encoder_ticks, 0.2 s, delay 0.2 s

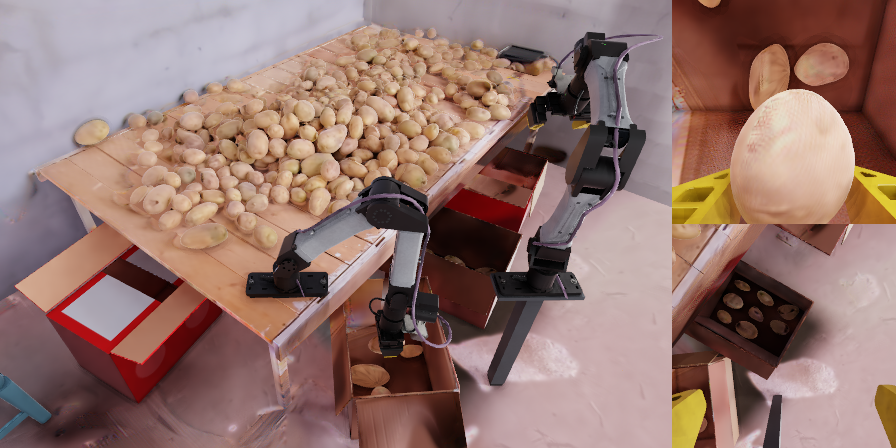R joints -14 77 97 -84 -5 -12, 269 -360 750, 44 -2 -90, -1 -100 2, 94. L joints -99 138 47 -3 -1 -13, -37 55 265, 3 6 -100, -100 -8 -3, 50. Camera -747 198 1325, 75 -1 -66, -1 -100 0
1893,2925,3149,1093,1992,1910,94,921,3622,2587,2015,2036,1895,50

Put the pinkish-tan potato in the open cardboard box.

1893,2925,3149,1093,1992,1910,94,918,3741,2638,2121,2046,1884,8
